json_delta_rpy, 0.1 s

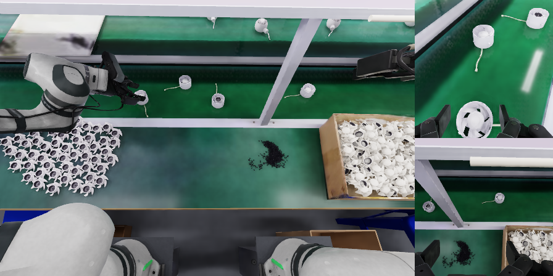R 353 -305 415, 52 -1 -86, -2 -100 -1, 89. L 597 277 37, 32 -61 -73, -88 -47 0, 69. Camera 76 27 720, 43 -2 -90, -1 -100 2

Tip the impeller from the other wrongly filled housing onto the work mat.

{"left": {"position": {"x": -0.9, "y": -9.6, "z": 6.8}, "rotation": {"roll": -0.5, "pitch": -0.5, "yaw": -0.7}}}
